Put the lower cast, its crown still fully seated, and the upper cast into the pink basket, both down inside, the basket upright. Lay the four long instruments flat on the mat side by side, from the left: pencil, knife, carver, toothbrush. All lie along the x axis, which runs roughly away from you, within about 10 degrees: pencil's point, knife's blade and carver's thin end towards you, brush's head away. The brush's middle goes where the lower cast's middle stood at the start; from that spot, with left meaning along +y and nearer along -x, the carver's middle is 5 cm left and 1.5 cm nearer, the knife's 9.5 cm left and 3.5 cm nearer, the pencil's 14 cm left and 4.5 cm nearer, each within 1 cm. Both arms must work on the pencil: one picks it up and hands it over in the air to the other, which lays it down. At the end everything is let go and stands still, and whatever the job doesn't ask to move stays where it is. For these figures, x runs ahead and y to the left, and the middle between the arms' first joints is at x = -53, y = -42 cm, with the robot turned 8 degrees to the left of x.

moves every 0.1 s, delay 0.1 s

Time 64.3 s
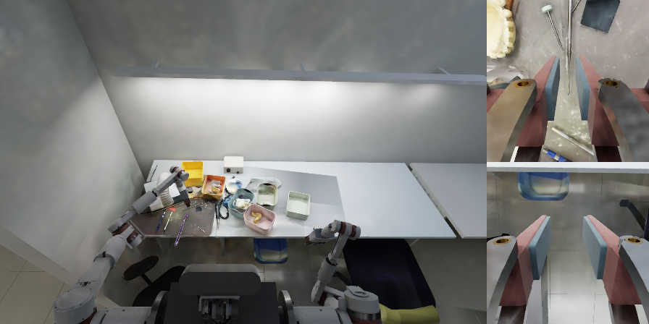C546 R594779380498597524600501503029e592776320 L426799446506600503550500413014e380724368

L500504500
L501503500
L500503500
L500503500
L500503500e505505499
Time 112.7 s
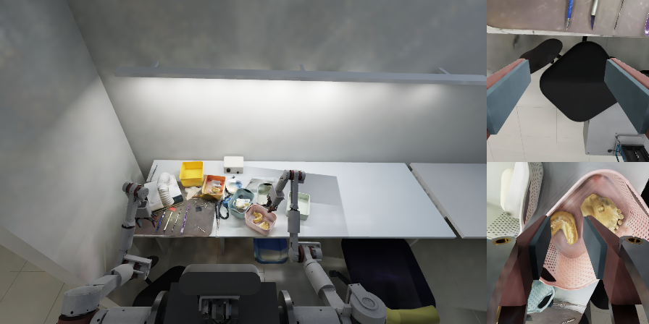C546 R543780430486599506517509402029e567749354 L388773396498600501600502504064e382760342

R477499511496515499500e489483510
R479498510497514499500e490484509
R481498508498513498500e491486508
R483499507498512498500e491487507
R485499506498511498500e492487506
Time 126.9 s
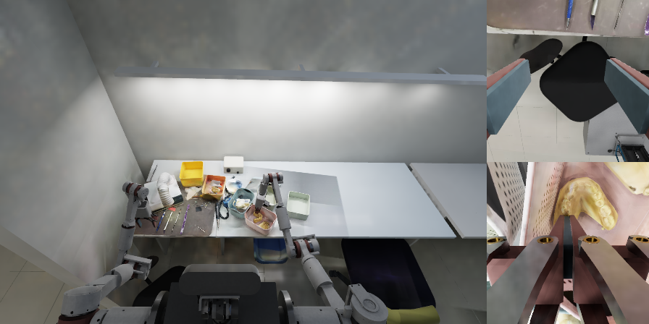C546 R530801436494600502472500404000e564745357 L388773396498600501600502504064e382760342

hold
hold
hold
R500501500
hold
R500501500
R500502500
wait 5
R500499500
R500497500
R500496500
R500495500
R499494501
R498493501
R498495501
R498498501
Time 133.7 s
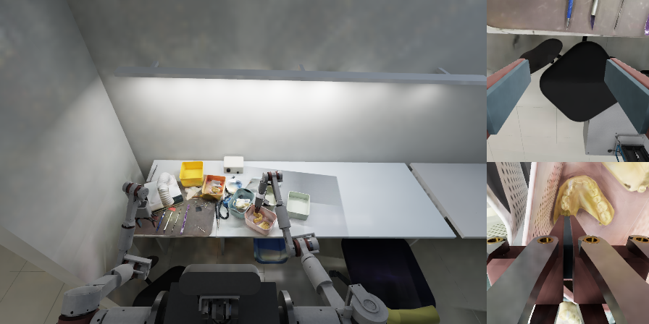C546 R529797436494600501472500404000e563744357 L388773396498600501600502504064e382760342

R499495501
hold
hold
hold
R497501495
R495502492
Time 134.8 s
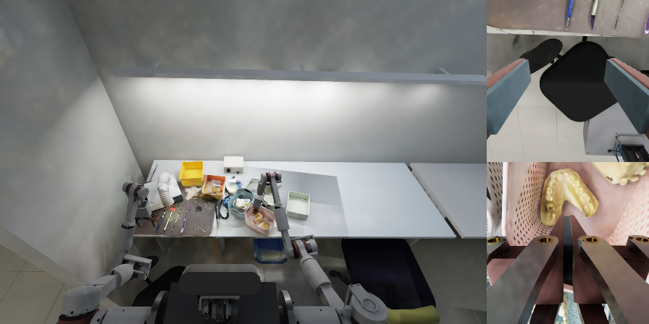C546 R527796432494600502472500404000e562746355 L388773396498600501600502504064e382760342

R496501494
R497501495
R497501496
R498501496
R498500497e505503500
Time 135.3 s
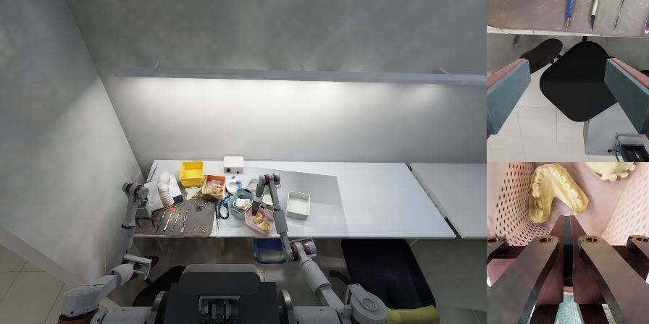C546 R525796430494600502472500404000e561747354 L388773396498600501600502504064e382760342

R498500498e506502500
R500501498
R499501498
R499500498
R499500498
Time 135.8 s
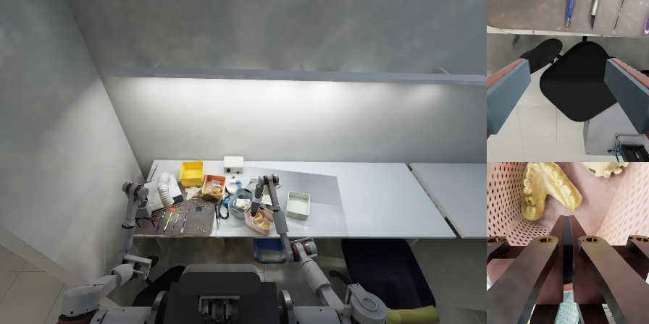C546 R524796428494600502472500404000e562748353 L388773396498600501600502504064e382760342

R499500498
R499500498
R499501498
R499501498
R498501498
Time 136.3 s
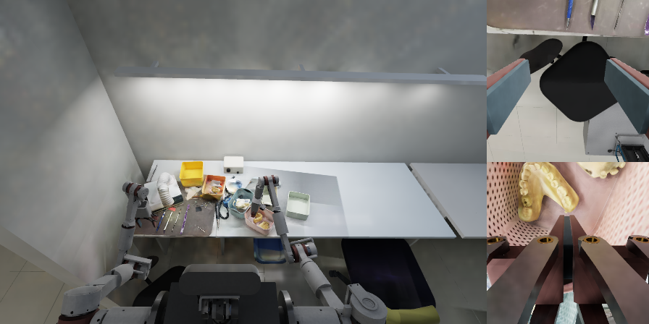C546 R524797427494600502472500404000e562749353 L388773396498600501600502504064e382760342

R498500498
R499500498e506502500
R499501498e507502500
R500501498
hold
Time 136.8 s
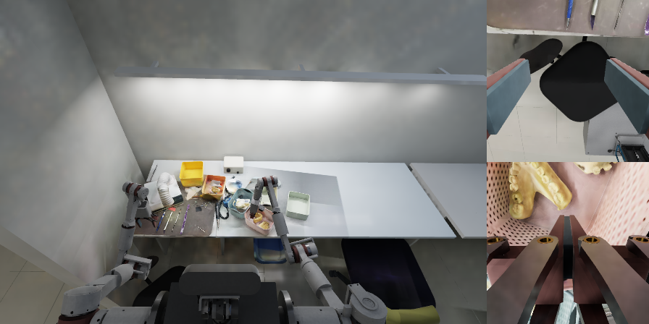C546 R522797426494600502472500404000e563750353 L388773396498600501600502504064e382760342

hold
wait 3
R502500505
R504500510
R506500512
R505500511
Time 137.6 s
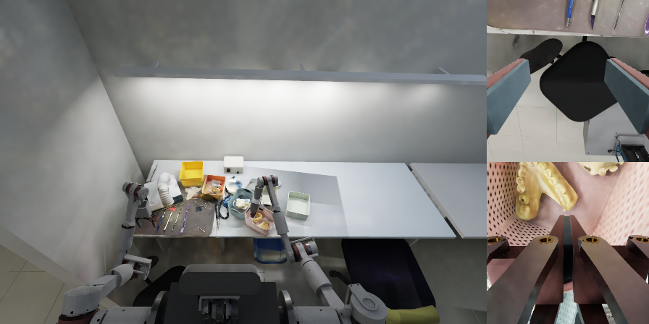C546 R523797428494600501472500404000e563748354 L388773396498600501600502504064e382760342

R504500510
R504500509
R504500507
R504500507
R504500507
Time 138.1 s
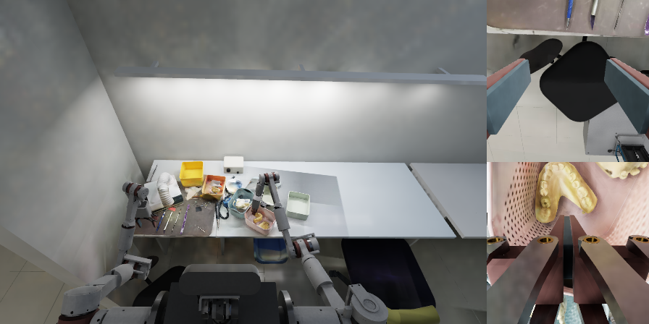C546 R525797433494600501472500404000e564745357 L388773396498600501600502504064e382760342

R503500506
R503500505
R502500504
R502500504
R501500503
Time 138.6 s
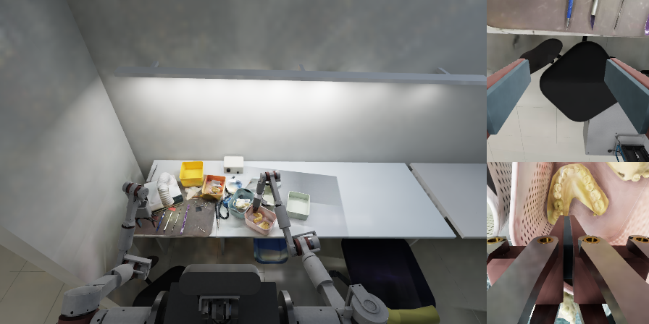C546 R527797435494600501472500404000e565743358 L388773396498600501600502504064e382760342

R502501502
R502502501
R502503501
R502502501
R502502500
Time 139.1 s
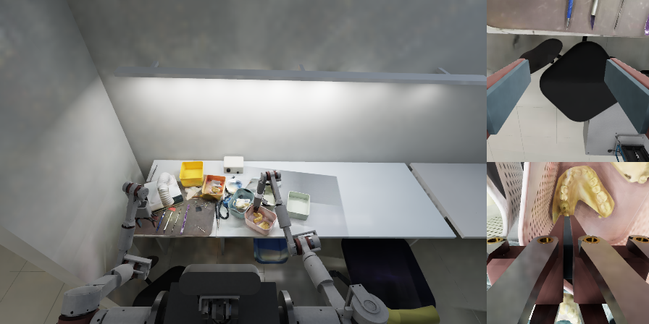C546 R527798436494600502472500404000e565743359 L388773396498600501600502504064e382760342

R501502500
R501502500
R501502500
R502502500
hold
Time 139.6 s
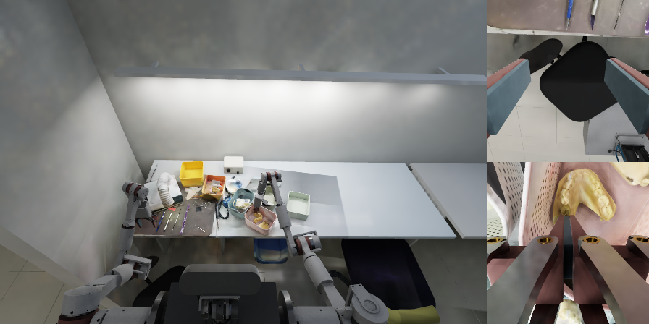C546 R528799436494600502472500404000e565743358 L388773396498600501600502504064e382760342

R501501500
R501502500
R501502500
R502502500
R502502500
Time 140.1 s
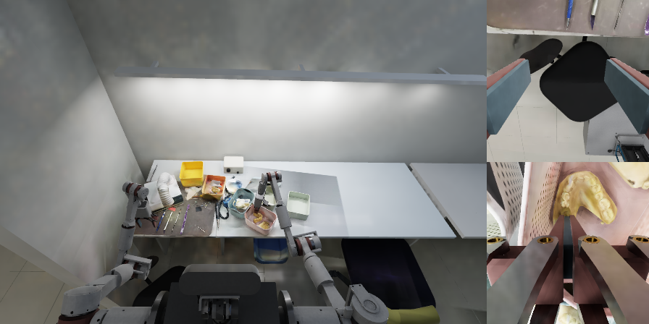C546 R529800436494600501472500404000e566744358 L388773396498600501600502504064e382760342

hold
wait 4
R500501500
R500502500
R500502500
R500501500
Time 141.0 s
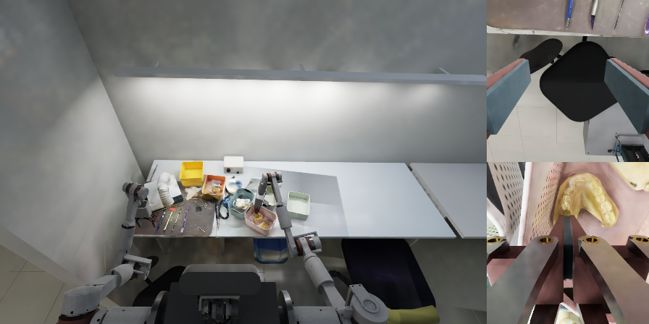C546 R529801436494600502472500404000e566744358 L388773396498600501600502504064e382760342

R500501499
hold
hold
hold
hold
R501500500
R501501500
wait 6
R501499500
R502498500
R502497499
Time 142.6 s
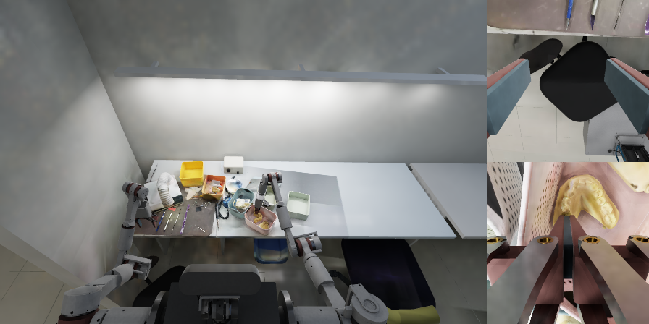C546 R529801436494600502472500404000e566745358 L388773396498600501600502504064e382760342

R502497499
R500495500
R498492501
R496489501
R495487502
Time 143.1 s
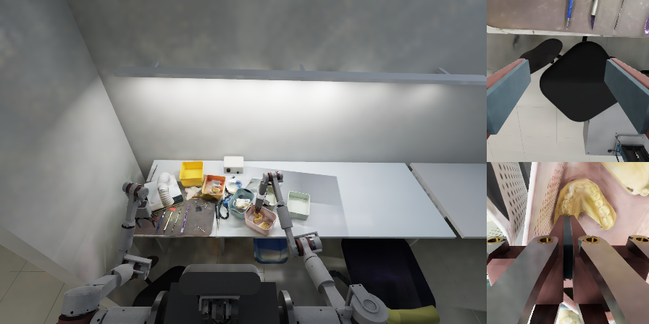C546 R530799436494600501472500404000e567744358 L388773396498600501600502504064e382760342

R496490501
R498496501
hold
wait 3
R501493499
R502488498
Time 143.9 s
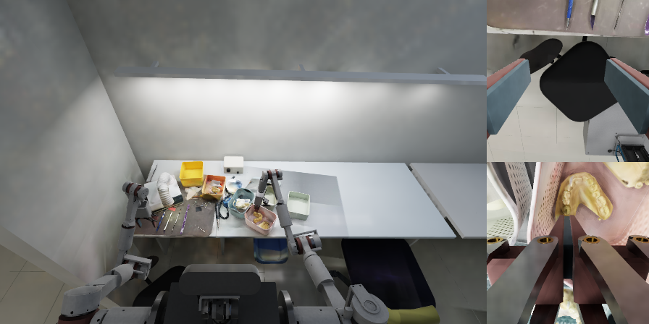C546 R529795436494600501472500404000e566742359 L388773396498600501600502504064e382760342

R502486499
R501486498
R501488499
R502489498
R502487498
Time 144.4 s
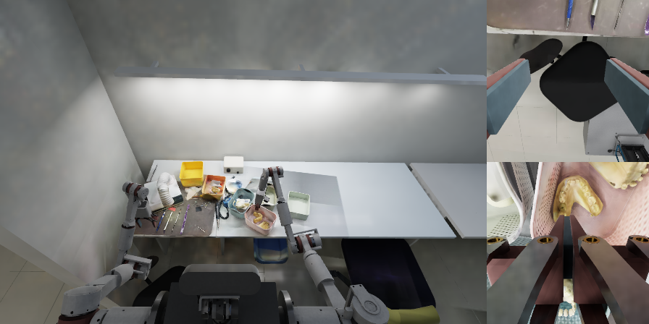C546 R529789435494600501472500404000e566741360 L388773396498600501600502504064e382760342

R502486498
R502486498
R502486498
R502488498
R504490496501501500519
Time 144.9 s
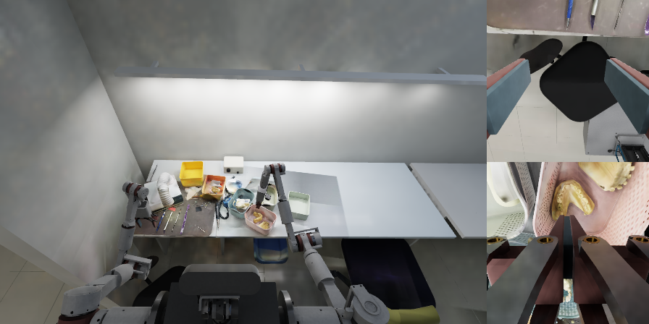C546 R530782434494600501472500404000e566740361 L388773396498600501600502504064e382760342

R505490494500501500519
R506490493500500500516
R506489493
R506490493
R506490493
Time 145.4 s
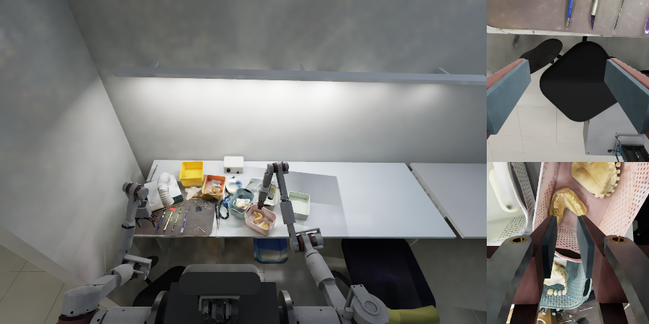C546 R533776430494600502472500404018e568740361 L388773396498600501600502504064e382760342

R504493495e497502498
R505494494500500500526e497503497
R505493491500500501526
R506492491500500500518
R507493491
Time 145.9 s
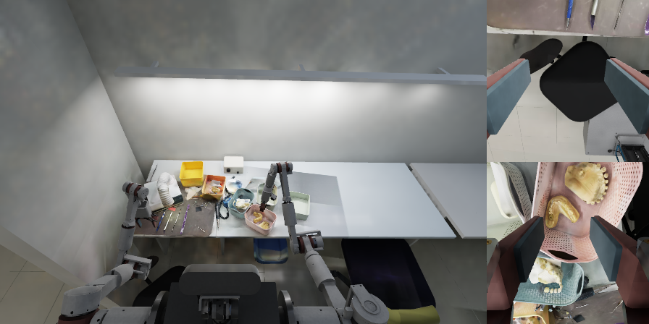C546 R536772427494600502471500404042e568742360 L388773396498600501600502504064e382760342

R507492492
R507492491
R507493492
R507493492500500500516
R507492491500500500516
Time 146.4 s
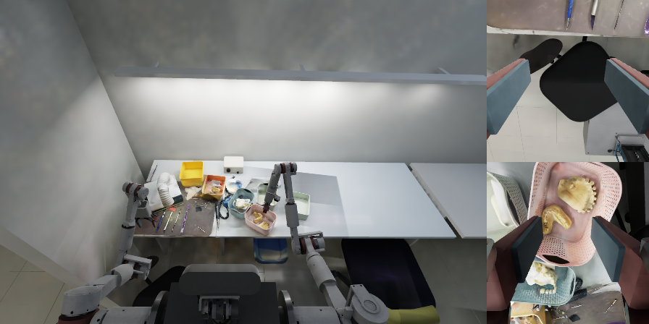C546 R539767422494600502471500404045e570743360 L388773396498600501600502504064e382760342

R507492491500500500511
R507492492
R504496495
R502499499
hold
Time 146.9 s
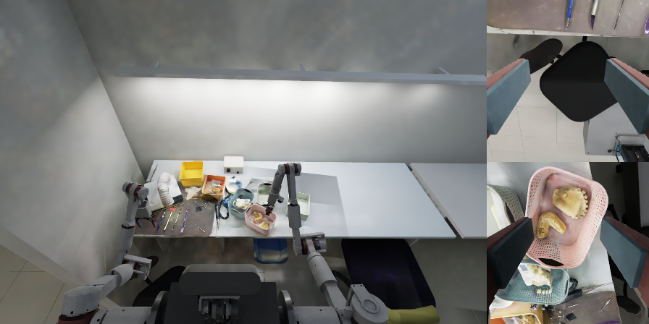C546 R542764418494600502471500404058e571744359 L388773396498600501600502504064e382760342

Re496501498
Re495501498
hold
hold
hold
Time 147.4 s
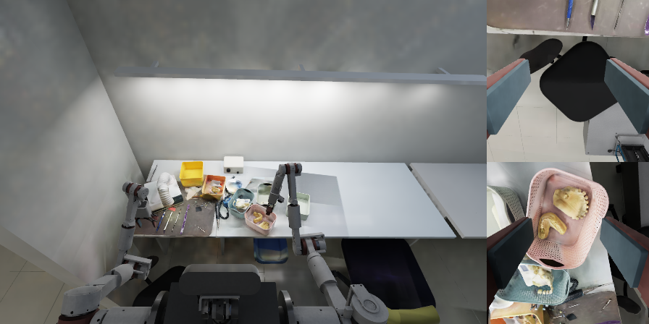C546 R543764418494600502471500404058e571744359 L388773396498600501600502504064e382760342

hold
hold
hold
hold
hold
hold
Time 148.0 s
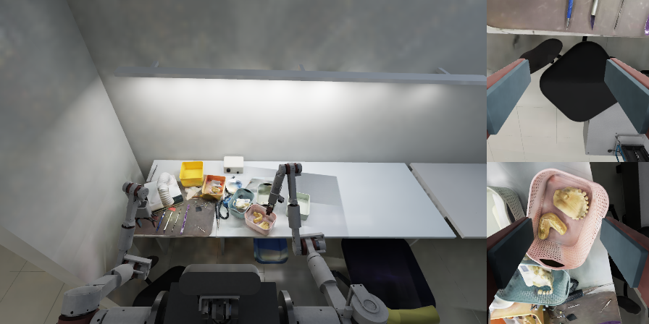C546 R543764418494600502471500404058e571744359 L388773396498600501600502504064e382760342

hold
hold
hold
hold
hold
